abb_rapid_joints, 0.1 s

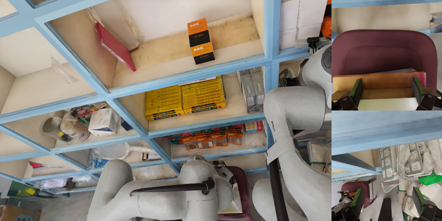R joints -4 -64 -8 -161 -3 125 -5, 346 -361 284, 48 1 -88, -3 -100 -3, 87. L joints 84 -73 -157 -135 7 206 -100, 210 -6 -360, 32 1 -95, 8 -100 1, 88. Camera -158 -197 1006, 51 34 -79, 10 -94 -33
T_ROB_R: MoveAbsJ [-3.7,-63.6,-7.8,-160.9,-2.7,125.3,-5.0], vmax, fine, tool0;
T_ROB_R: g_MoveTo 87.4;
T_ROB_L: MoveAbsJ [83.6,-73.2,-157.4,-134.7,7.4,206.2,-99.8], vmax, fine, tool0;
T_ROB_L: g_MoveTo 87.6;

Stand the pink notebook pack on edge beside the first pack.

T_ROB_R: g_MoveTo 87.5;
T_ROB_L: MoveAbsJ [78.0,-72.7,-157.4,-137.3,4.9,205.8,-102.4], vmax, fine, tool0;
T_ROB_L: g_MoveTo 87.3;
